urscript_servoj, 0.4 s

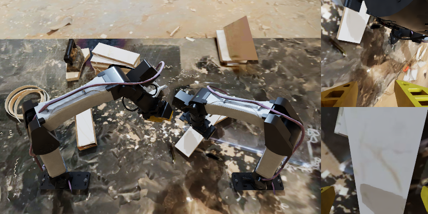R joints 53 104 77 -65 9 94, 213 -159 83, 10 -12 -99, -66 -75 2, 93. L joints -56 107 106 -61 33 -45, 171 -16 243, -23 -63 -74, -24 -70 67, 40. Camera -155 -11 859, 52 1 -85, 1 -100 -1
servoj([0.9274, 1.8158, 1.3444, -1.1359, 0.1539, 1.6464]) # right
rq_move(3) # right
servoj([-0.9785, 1.8664, 1.8516, -1.0720, 0.5717, -0.7859]) # left
rq_move(148) # left

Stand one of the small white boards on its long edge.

servoj([0.9298, 1.8247, 1.3624, -1.1621, 0.1767, 1.6587]) # right
rq_move(0) # right
